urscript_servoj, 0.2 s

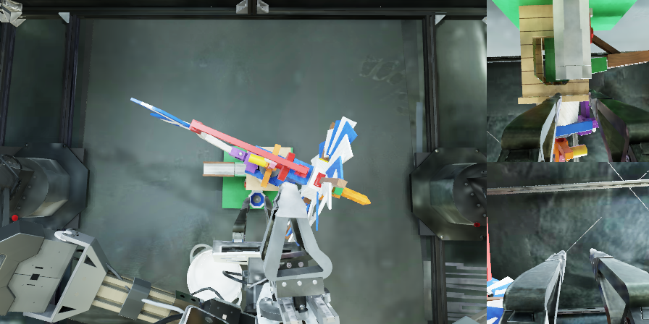R joints 28 20 -22 -91 111 0, -3 -41 416, 99 13 1, -1 -3 100, 22. L joints -23 42 -25 52 100 62, -22 -20 127, 86 0 -50, 0 100 0, 26. Camera 2 -4 694, 9 2 -100, 1 -100 -2
servoj([0.4837, 0.3546, -0.3861, -1.5850, 1.9371, -0.0020]) # right
rq_move(163) # right
servoj([-0.4034, 0.7399, -0.4306, 0.9160, 1.7429, 1.0750]) # left
rq_move(145) # left

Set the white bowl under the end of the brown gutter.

servoj([-0.4361, 0.7579, -0.5034, 0.9112, 1.7952, 1.1040]) # left
rq_move(143) # left
